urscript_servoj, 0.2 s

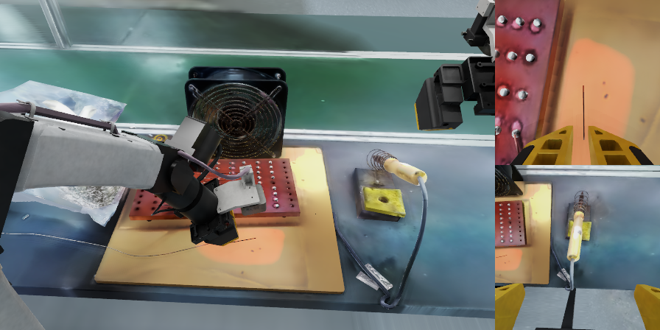R joints -12 77 98 -83 -6 -12, 277 -272 314, 47 1 -88, 3 -100 0, 93. L joints -24 95 51 -25 22 47, 286 34 48, 15 -48 -87, -97 -25 -3, 12. Camera -72 -14 573, 71 4 -71, 5 -100 0
servoj([-0.2177, 1.3459, 1.7042, -1.4547, -0.1034, -0.2139]) # right
rq_move(3) # right
servoj([-0.4250, 1.6643, 0.8836, -0.4335, 0.3897, 0.8290]) # left
rq_move(223) # left

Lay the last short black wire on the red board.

rq_move(0) # right
servoj([-0.4224, 1.6730, 0.8670, -0.4106, 0.4166, 0.8214]) # left
rq_move(226) # left
